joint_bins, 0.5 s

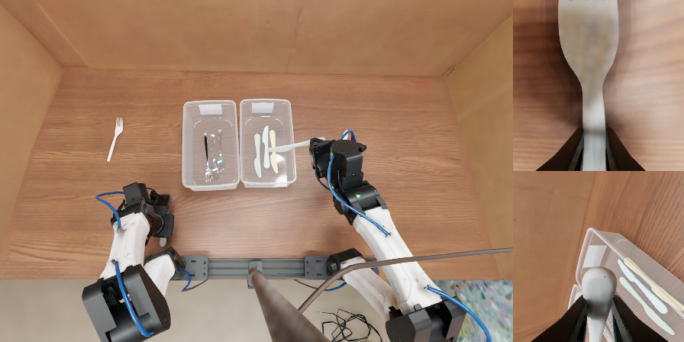R joints 18 62 44 -15 3 82, 340 -158 222, 81 18 -55, -49 -29 -82, 20. L joints 24 67 23 -47 0 25, 121 303 17, -1 0 -100, -2 -100 1, 17. Camera 26 37 899, 32 -4 -95, 0 -100 4

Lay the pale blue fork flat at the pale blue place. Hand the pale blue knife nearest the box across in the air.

148 93 68 204 138 178 0 131 126 127 127 128 132 0
